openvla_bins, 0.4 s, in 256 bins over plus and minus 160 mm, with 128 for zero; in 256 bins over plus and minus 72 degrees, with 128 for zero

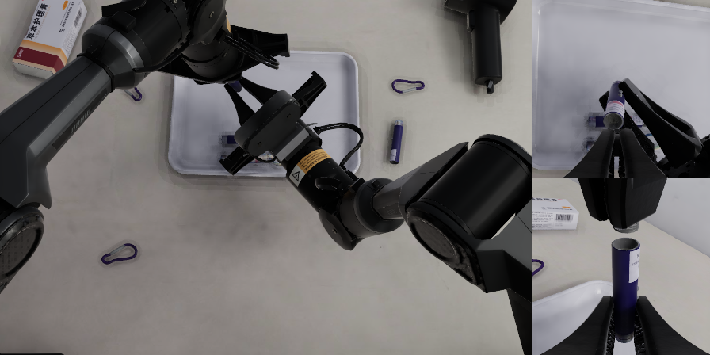R -35 -115 855, -62 -68 39, 73 -69 -3, 12. L -48 -126 786, 13 12 98, 99 -9 -12, 3. Camera 856, 1 -33 -94

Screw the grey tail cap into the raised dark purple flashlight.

128 128 128 128 128 128 0 128 128 133 128 128 128 0
